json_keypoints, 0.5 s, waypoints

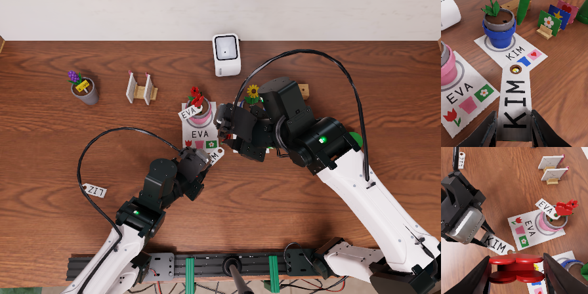R 279 9 302, 28 63 -73, 95 -27 14, 40. L 253 68 149, 59 -61 -53, -71 -71 2, 27. Camera 32 51 926, 33 -3 -94, -2 -100 3
{"right": {"points": [245.1, -66.5, 388.9, 250.0, 16.7, 297.5, 307.2, 0.8, 305.8]}, "left": {"points": [181.6, 140.8, 212.5, 236.0, 51.4, 149.3, 269.3, 84.5, 148.6]}}

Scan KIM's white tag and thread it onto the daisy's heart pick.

{"right": {"points": [257.0, -58.3, 371.2, 276.9, 16.2, 278.6, 296.1, 11.0, 280.7]}, "left": {"points": [183.3, 140.3, 218.6, 249.0, 59.9, 157.6, 263.1, 74.0, 157.6]}}
